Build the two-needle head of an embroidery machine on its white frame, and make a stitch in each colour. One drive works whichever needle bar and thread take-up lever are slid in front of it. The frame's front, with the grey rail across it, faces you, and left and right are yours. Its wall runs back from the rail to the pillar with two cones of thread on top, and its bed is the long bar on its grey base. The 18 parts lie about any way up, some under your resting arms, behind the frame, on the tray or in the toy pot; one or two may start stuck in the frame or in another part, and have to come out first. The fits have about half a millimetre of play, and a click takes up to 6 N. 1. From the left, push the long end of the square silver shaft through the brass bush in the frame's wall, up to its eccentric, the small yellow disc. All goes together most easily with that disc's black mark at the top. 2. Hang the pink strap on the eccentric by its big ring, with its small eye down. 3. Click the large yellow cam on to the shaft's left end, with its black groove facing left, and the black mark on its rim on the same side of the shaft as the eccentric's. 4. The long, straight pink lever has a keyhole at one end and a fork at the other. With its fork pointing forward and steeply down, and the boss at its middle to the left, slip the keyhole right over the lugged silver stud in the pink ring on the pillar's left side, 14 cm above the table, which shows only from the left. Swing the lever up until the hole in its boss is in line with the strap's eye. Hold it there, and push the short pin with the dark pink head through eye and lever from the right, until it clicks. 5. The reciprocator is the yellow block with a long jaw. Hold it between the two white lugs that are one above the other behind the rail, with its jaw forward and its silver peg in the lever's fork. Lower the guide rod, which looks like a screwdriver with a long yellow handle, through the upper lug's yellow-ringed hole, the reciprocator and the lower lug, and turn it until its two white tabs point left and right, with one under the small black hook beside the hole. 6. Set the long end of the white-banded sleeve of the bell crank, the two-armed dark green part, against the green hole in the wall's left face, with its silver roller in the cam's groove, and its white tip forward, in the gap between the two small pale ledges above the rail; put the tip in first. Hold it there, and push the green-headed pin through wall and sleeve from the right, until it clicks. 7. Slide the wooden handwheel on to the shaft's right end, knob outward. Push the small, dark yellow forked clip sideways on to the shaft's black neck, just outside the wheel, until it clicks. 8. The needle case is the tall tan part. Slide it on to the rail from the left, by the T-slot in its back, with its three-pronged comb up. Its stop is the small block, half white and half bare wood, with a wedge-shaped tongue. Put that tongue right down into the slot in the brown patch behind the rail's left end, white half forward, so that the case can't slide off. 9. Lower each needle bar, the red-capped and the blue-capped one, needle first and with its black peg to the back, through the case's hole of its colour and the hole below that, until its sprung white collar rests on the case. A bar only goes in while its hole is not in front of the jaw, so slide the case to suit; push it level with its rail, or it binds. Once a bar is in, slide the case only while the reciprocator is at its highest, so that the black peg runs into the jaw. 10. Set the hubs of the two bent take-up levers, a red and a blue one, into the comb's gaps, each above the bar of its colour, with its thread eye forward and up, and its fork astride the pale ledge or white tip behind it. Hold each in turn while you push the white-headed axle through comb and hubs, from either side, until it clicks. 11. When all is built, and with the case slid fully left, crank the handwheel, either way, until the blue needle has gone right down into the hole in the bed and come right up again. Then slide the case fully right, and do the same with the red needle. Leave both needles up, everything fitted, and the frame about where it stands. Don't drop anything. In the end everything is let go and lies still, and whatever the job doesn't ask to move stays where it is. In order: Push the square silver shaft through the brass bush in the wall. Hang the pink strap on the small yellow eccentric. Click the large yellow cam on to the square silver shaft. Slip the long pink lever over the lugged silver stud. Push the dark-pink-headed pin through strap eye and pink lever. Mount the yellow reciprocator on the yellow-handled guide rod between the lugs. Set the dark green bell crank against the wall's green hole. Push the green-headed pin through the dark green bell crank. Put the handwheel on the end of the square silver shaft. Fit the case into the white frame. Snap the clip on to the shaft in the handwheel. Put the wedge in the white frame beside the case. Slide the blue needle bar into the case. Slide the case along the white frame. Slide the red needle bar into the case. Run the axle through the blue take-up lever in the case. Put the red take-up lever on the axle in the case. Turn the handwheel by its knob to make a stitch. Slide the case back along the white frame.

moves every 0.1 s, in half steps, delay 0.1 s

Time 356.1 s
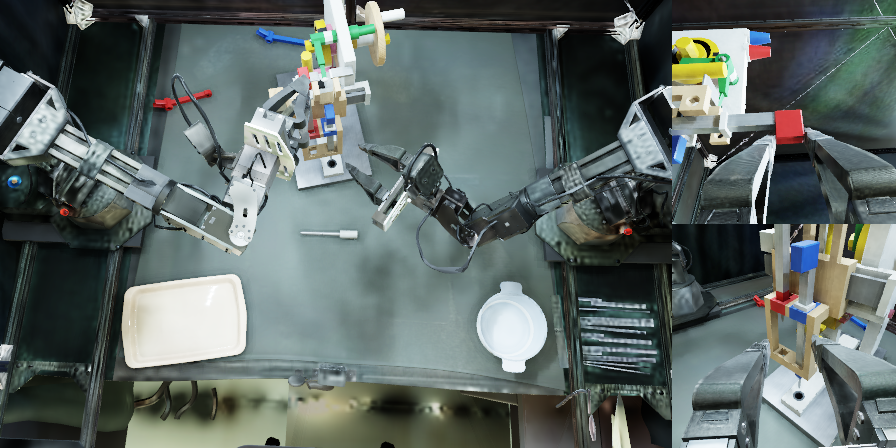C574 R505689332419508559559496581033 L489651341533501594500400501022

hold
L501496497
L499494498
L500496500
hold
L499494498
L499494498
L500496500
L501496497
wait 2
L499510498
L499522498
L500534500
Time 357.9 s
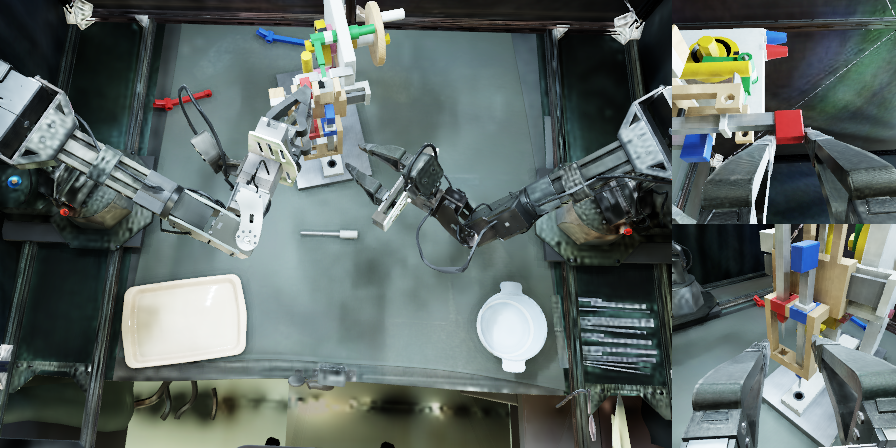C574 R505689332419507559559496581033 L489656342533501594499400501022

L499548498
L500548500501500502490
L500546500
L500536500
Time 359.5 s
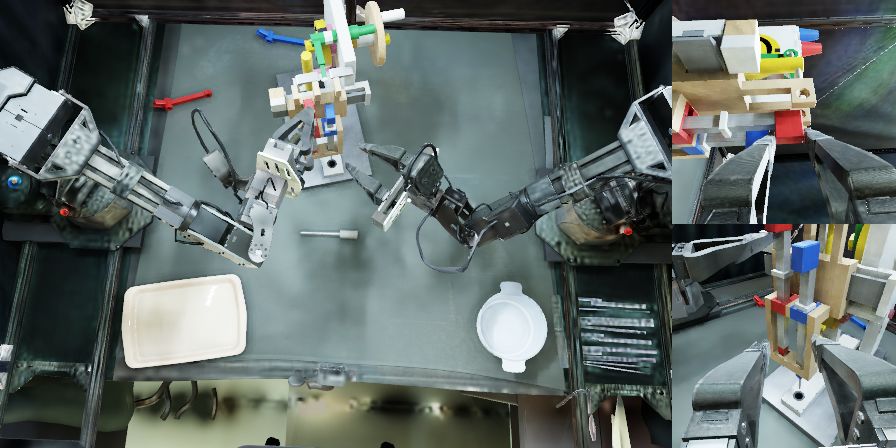C574 R505689332419507559559496581033 L489670341533500594500400501022

L498512501
L498512501
L496512502
L498512501
L498508501
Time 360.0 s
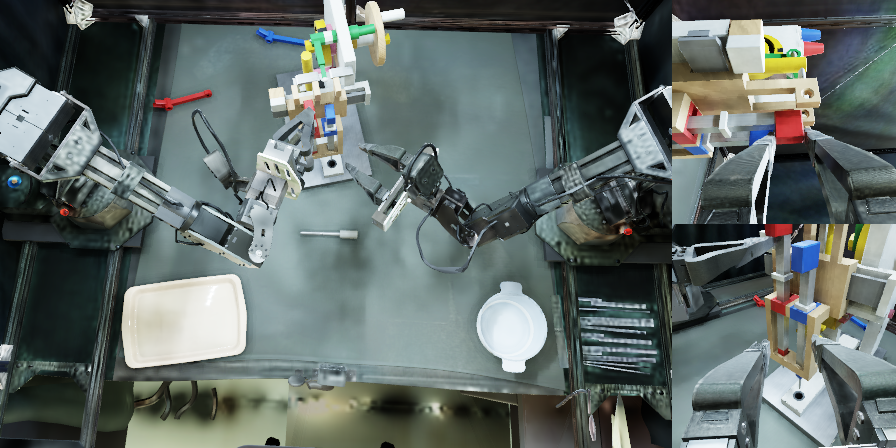C574 R505689332419507559559496581033 L489671341533500594499400501022

L498506501
L498506501
hold
hold
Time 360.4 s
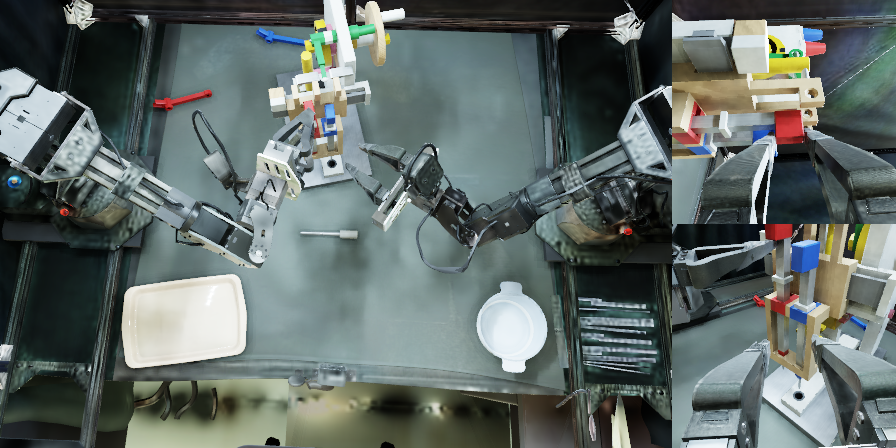C574 R505689332419507559559496581033 L489671341533501594499400501022

hold
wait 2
L500508500
L500514500500502500490
L500518500
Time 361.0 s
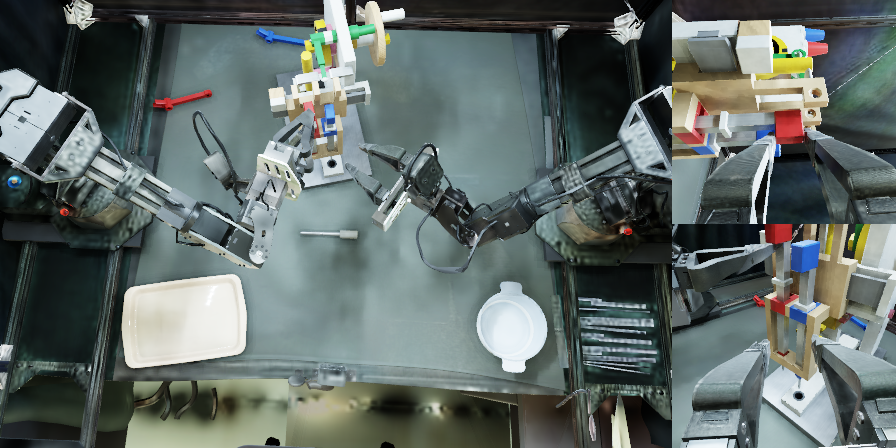C574 R505689332419507559559496581033 L489673341533501594500400501022

L500512500
L502512499
L502512499
L501512502
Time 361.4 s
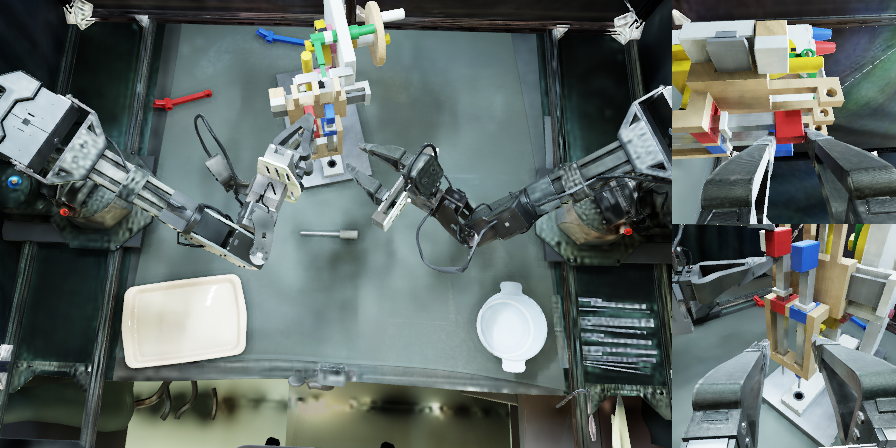C574 R505689332419507559559496581033 L489675341534501594500400501022

L501510502
L502506499
hold
hold
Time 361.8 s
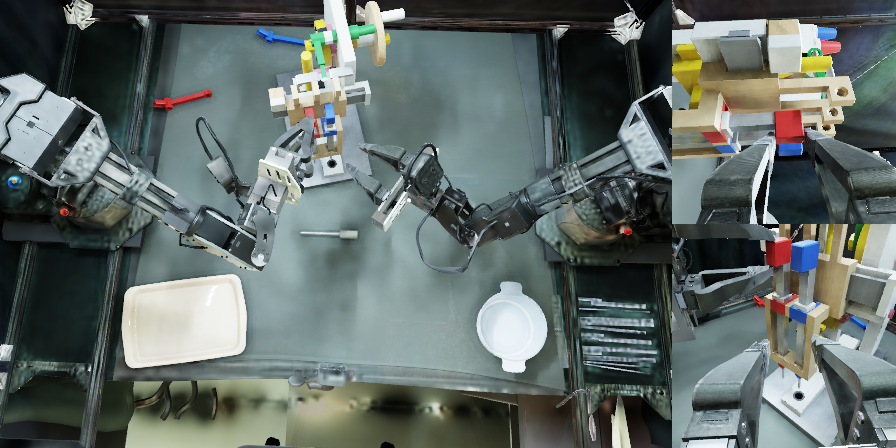C574 R505689332419507559559496581033 L489677341534501594500400501022

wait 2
L501498502501502497514
L501498502501502497510
L502498499501502497507
L502496499
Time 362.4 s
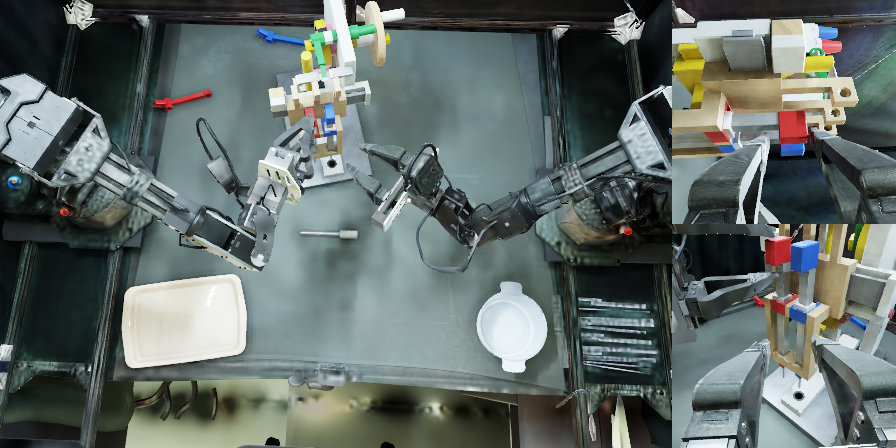C574 R505689332419507559559496581033 L489677341535501594499400501032

hold
hold
L496500488498498501500
L492500477
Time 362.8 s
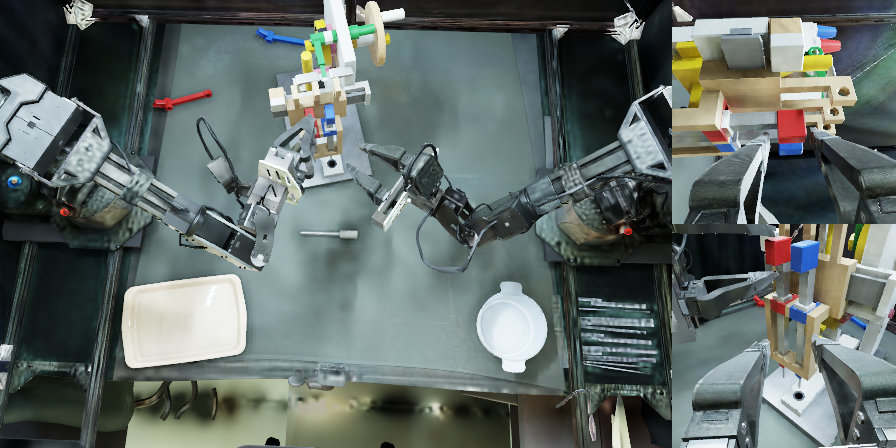C574 R505689332419507559559496581033 L489677341535500594499400501031

L493498479
L495498473
L495498473
L495498473
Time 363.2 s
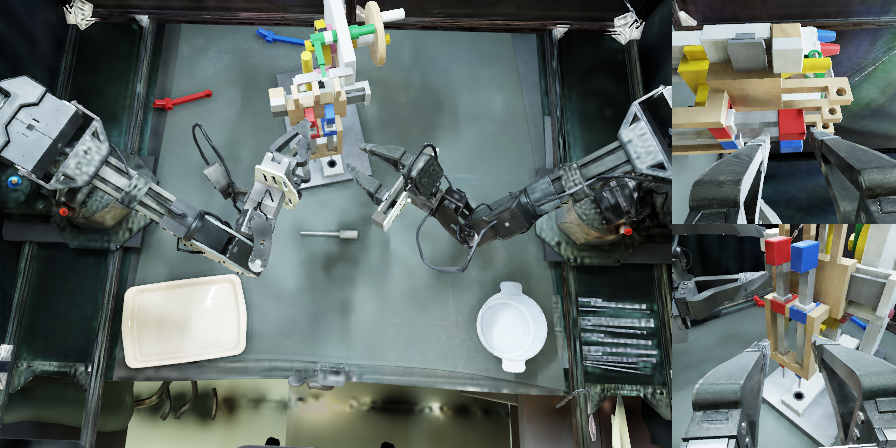C574 R505689332419507559559496581033 L488677339533501594499400501031

L497498472
L498498474
L496498475
L497498477
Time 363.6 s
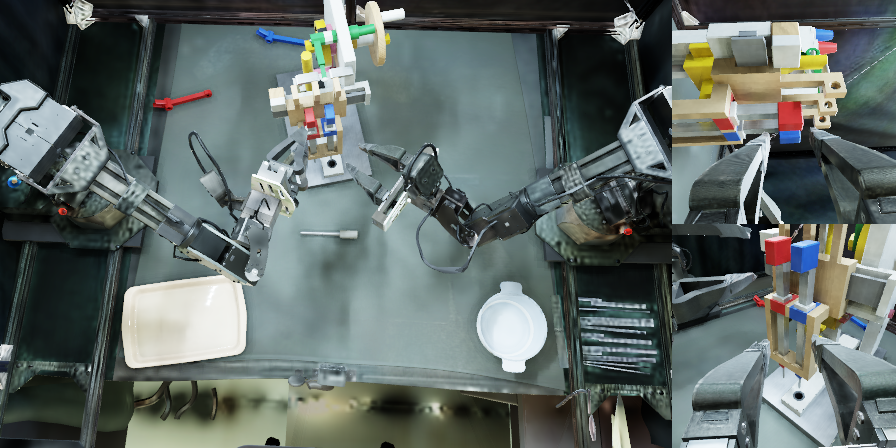C574 R505689332419507559559496581033 L486677336533501594499400501031

L499500480
L500498487
L502498492
L502498492
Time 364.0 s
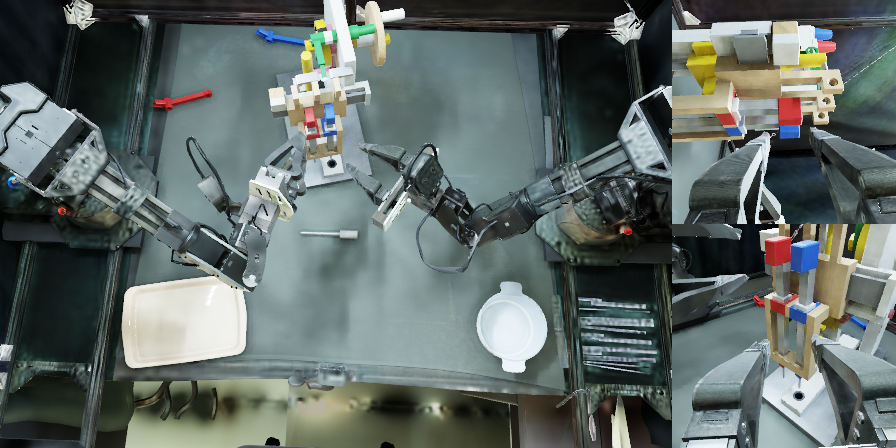C574 R505689332419507559559496581033 L486677334533501594499400501031

L502498492
L502498492
L501498493
L502500495
hold
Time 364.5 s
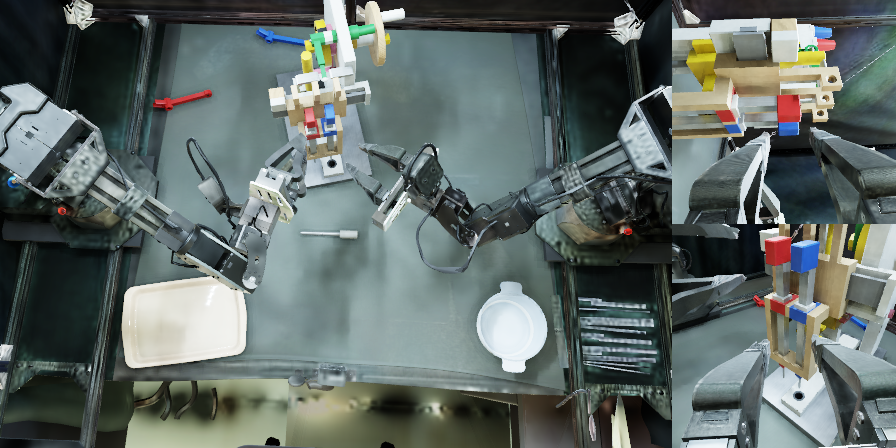C574 R505689332419507559559496581033 L486677333534501594499400502031

hold
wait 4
R503518480497488495500 L513472507493504488500
R505534459495476491500 L524446512487508475500
R505532463495478491500 L521448514487506475500
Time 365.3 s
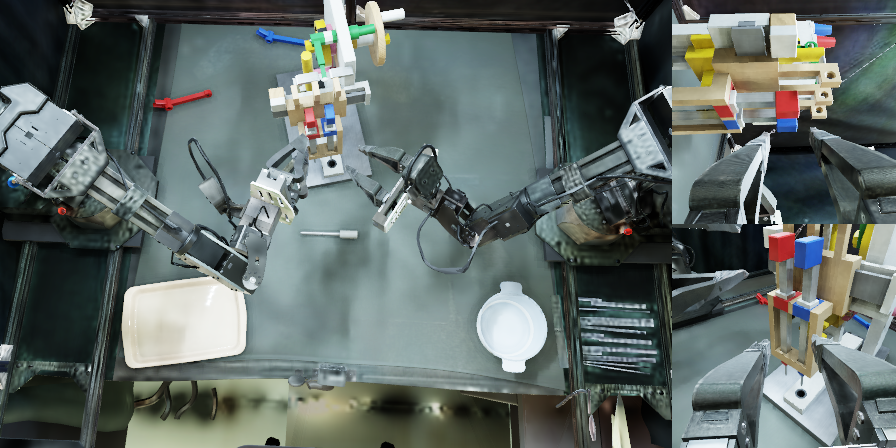C574 R505692329417510554554496584033 L488674333537502593495400504031

R507534462495476491500 L522440525486506473500
R509538461492472489500 L526430527483508468500
R509534466493476490500 L522436525487506471500
R512538471493478488500 L524434528489506470500
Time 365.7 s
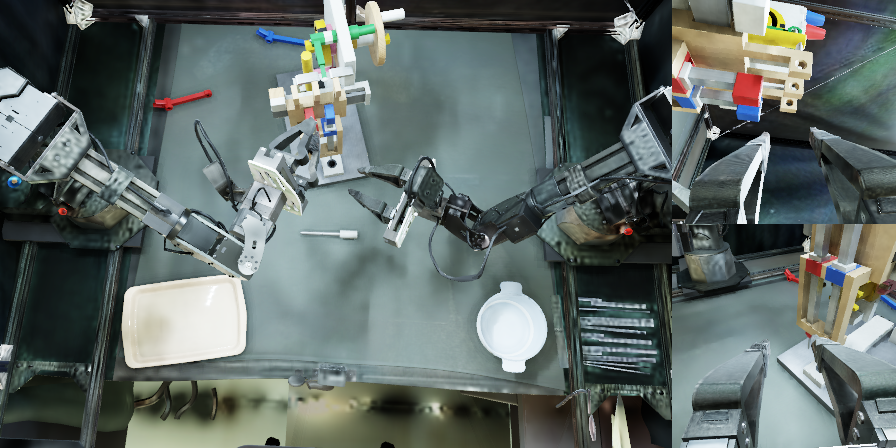C574 R506699322410518540540497591033 L492665335541504591480403513031

R514546470493476483500 L528430528488510468500
R515540476494480485500 L524436528489508472500
R517544482493482483500 L525434530489510472500
R519550481492482481500 L530426532490512469500
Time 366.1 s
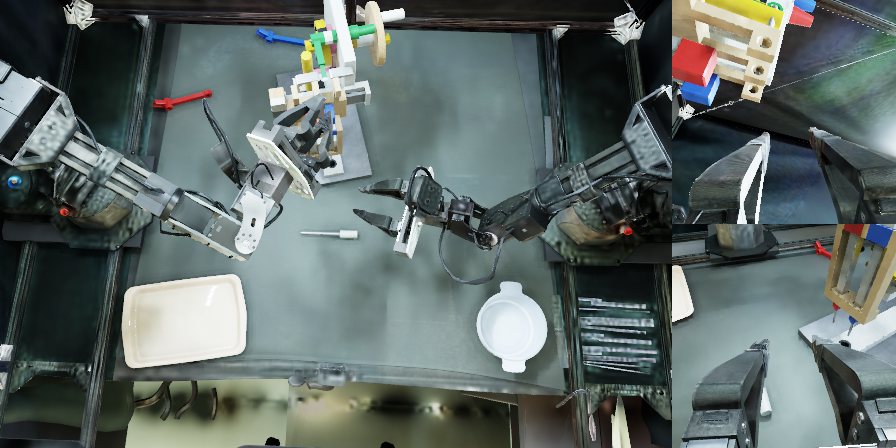C574 R507707316408528527527497596033 L497656339547503588467408520031

R520546483493484483500 L528430528491512471500
R522552486494484480500 L530430532494514472500
R526562484495484478500 L535426531493516470500
R526560489495486478500 L532430531494516472500
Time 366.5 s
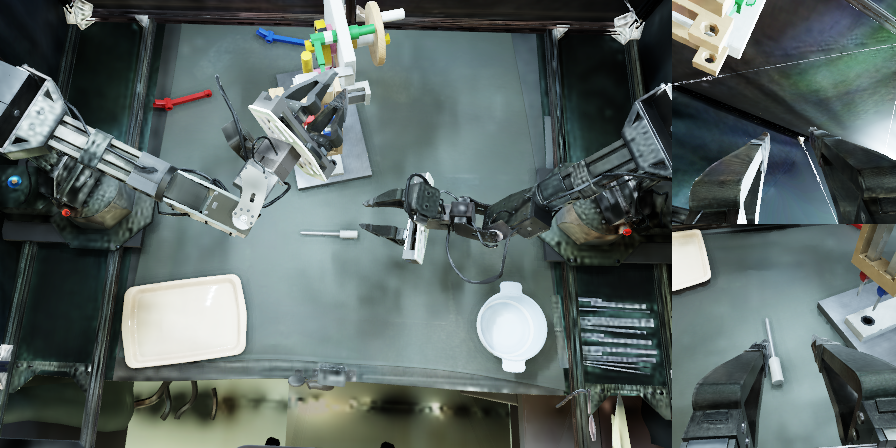C574 R510715312409538515516499599033 L503645342555499583455415528031

R526566489496486475500 L531428533497516472500
R528572489495486473500 L536424533498520471500
R528570492495488473500 L533426532498520474500
R519546497498494483500 L533424537500520475500
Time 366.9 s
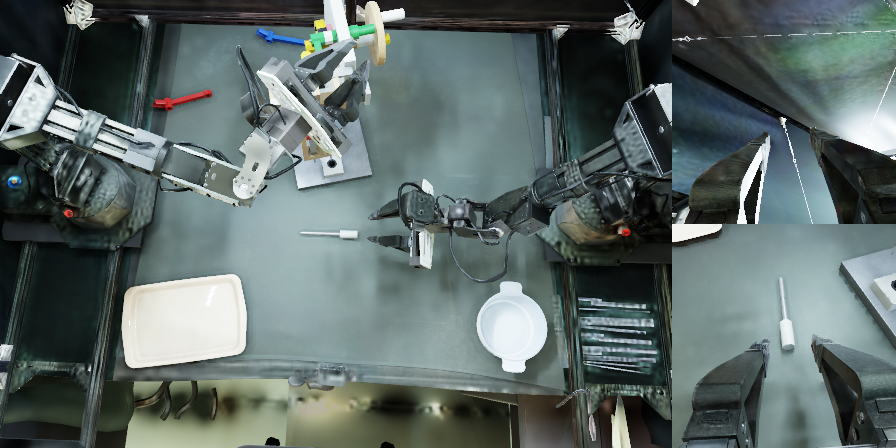C574 R514725309414551505506501600033 L509635346564492577448422535031

R513524502500500491500 L535420536500524475500
R508512507 L531424533501522477500
R508510507 L530422536503524480500
R507508505 L533420537506528481500
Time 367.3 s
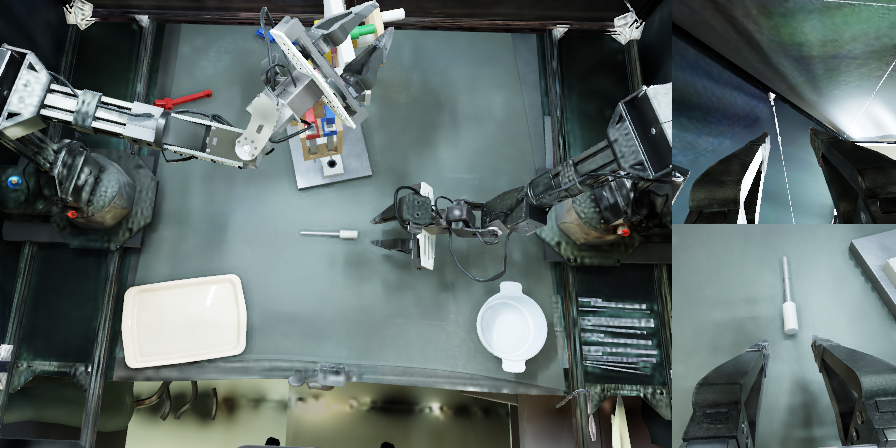C574 R514727308415553505506501600033 L515626351571485568445428541031

R507508505 L528428535505526484500
R505506504 L526434545506530490495
R505504504 L526430549508534494495
R503502501 L516444543507526496500
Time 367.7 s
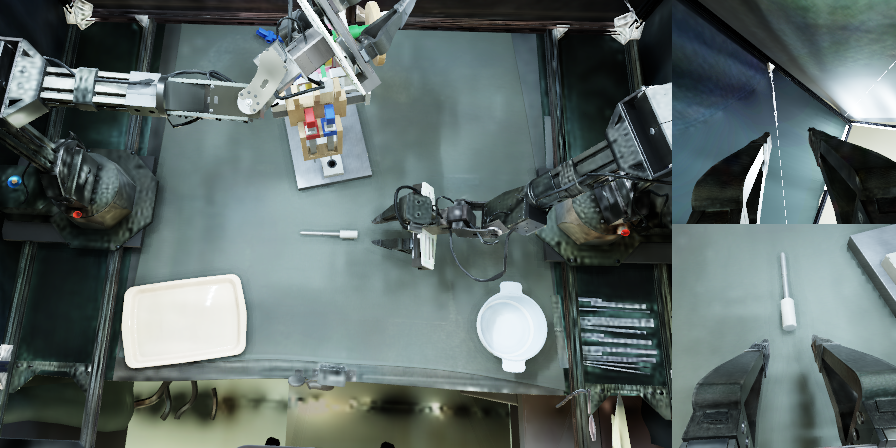C574 R515728309416554505506501600033 L523615357583478551450429550027

L507460555507524505500
L505470561507530514500
L493484576506526524500
L481500592504518529500
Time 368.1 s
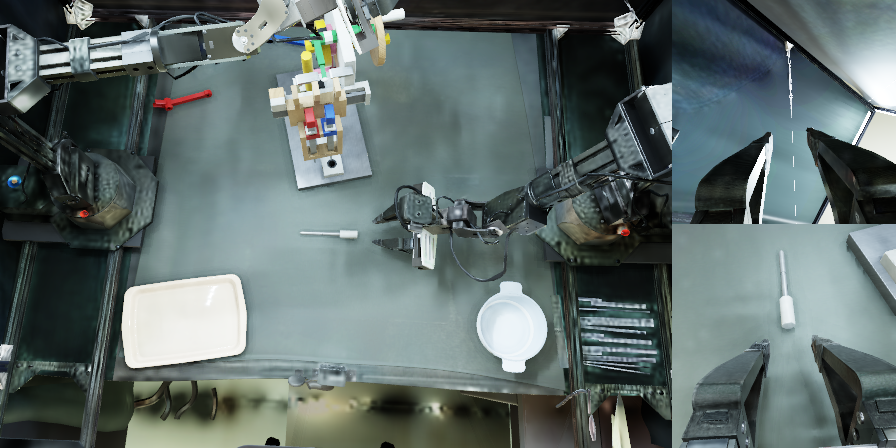C574 R515728309416554505507501600033 L525613366592484535466423554027

L477498564501512522500
L472506558497506520500
L467514558494504523500
L467516561498502526500
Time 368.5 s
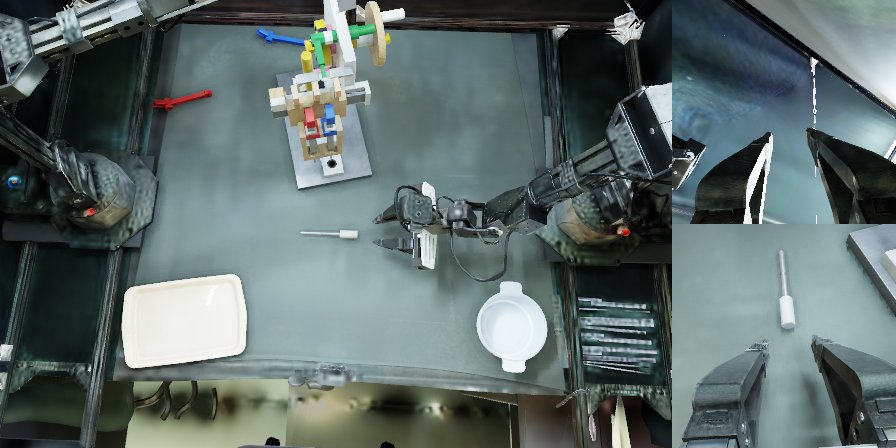C574 R515728309416554505507501600033 L523618377596500528483420558027

L458520570499496528500
L453524570495494525500
L455528565493494524500
L452530564490492523500
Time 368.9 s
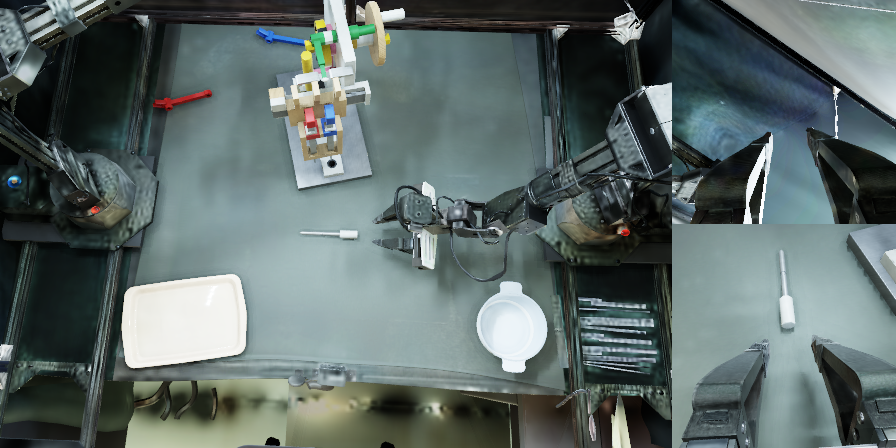C574 R515728309416554505507501600033 L516625388594518530497419559027

L452532564488490524500
L453534561488490524500
L453542561488488524500
L454548558485488524500
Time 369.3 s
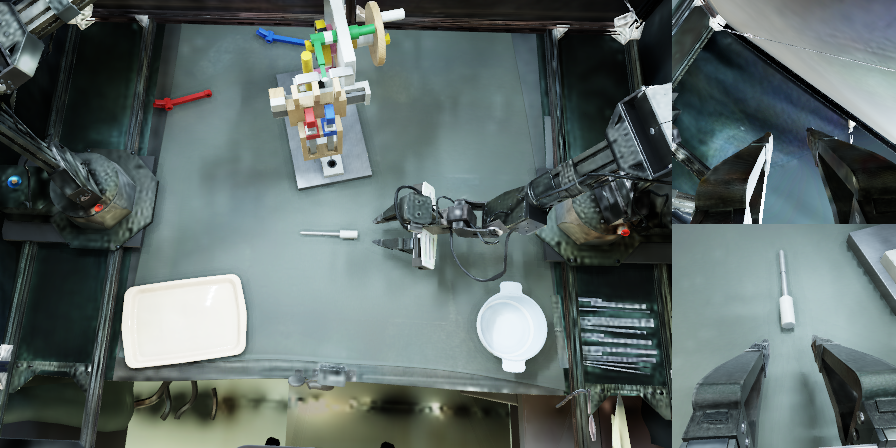C574 R515728309416554505507501600033 L510631396589533532506423563027

L456552557484488522500
L457554556484488522500
L460558553483488523500
L463556549483488520500
